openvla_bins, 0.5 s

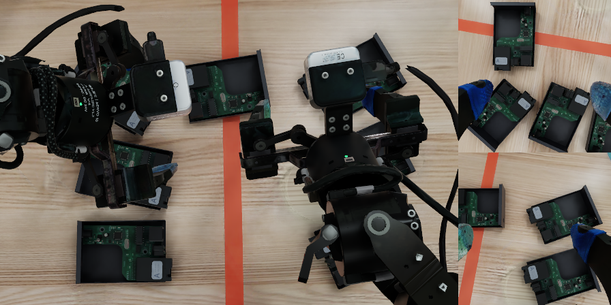R 85 -52 619, -9 -57 82, 99 -16 0, 91. L -67 -33 617, 52 1 85, 18 98 -12, 91. Camera 705, -1 -17 -99

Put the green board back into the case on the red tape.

132 134 123 128 128 128 254 127 132 121 128 128 128 254
